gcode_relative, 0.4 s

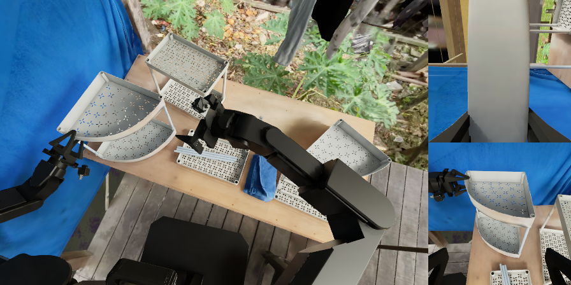R 440 39 440, 17 90 -41, 98 -18 0, 99. L 375 418 291, 97 -22 1, 1 0 -100, 48. Camera 191 -90 1026, 33 8 -94, 21 -98 -1

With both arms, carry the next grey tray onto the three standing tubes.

T1 G91 G1 X0.0 Y0.0 Z0.0 A0.0 B0.0 C0.0 S100.0
T2 G91 G1 X0.5 Y0.1 Z1.7 A-0.1 B-0.4 C0.1 S68.2
